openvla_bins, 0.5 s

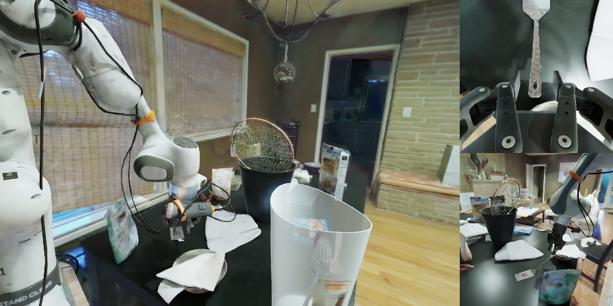R -169 271 781, -13 88 46, 95 -3 32, 45. Camera 547, 2 -98 -21

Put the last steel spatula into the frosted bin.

128 128 128 128 127 128 128
